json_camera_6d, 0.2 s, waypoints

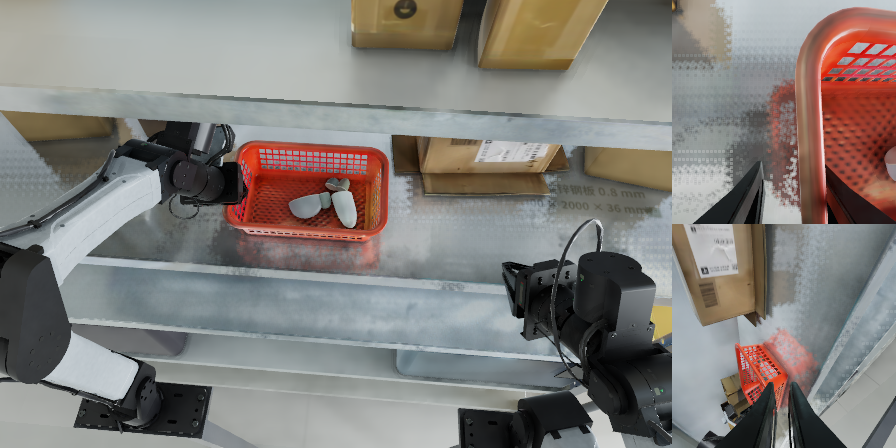R 252 68 668, -23 -37 90, 9 91 40, 12. L -186 -60 835, 22 7 97, 97 -4 -22, 38. Camera 739, 0 -50 -87
{"right": {"position": [0.252, 0.068, 0.668], "rotation": [0.970, -0.174, 0.171, 0.094, 0.913, 0.397], "gripper": 0.012}, "left": {"position": [-0.186, -0.060, 0.835], "rotation": [-0.023, -0.997, 0.072, 0.975, -0.039, -0.221], "gripper": 0.038}}

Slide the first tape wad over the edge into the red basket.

{"right": {"position": [0.252, 0.069, 0.668], "rotation": [0.970, -0.174, 0.171, 0.094, 0.913, 0.397], "gripper": 0.012}, "left": {"position": [-0.174, -0.071, 0.829], "rotation": [-0.062, -0.996, 0.056, 0.954, -0.076, -0.291], "gripper": 0.040}}
